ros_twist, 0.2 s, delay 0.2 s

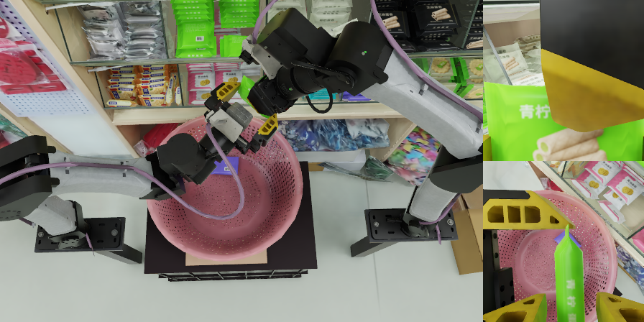R 196 -42 325, 27 46 -85, 74 -66 -13, 30. L 196 -26 293, 72 -68 13, -66 -73 -15, 84. Camera -173 -3 979, 34 1 -94, -3 -100 -2

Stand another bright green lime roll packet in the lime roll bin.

right_twist: {linear: {x: 0.000, y: -0.003, z: 0.000}, angular: {x: -0.02, y: 0.02, z: -0.01}}
right_gripper: {position: 0.023}
left_twist: {linear: {x: 0.000, y: -0.001, z: 0.008}, angular: {x: -0.03, y: -0.01, z: 0.03}}
left_gripper: {position: 0.080}
